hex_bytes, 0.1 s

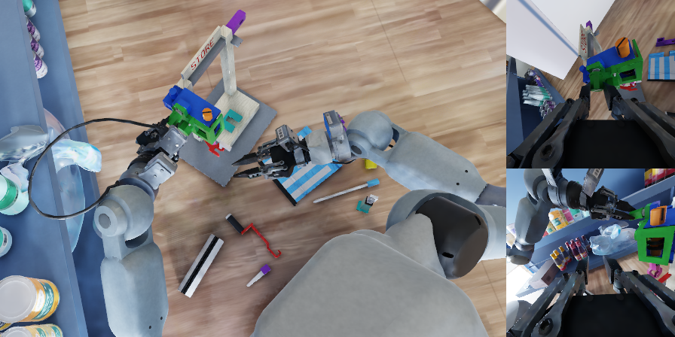R -34 1034 292, -96 17 -22, -16 33 93, 28. L -180 1012 394, 14 59 80, 70 51 -50, 23. Camera 1433, 0 96 27, 100 0 0

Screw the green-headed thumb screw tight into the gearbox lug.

800800800800800800B668018088018968038A2FFF
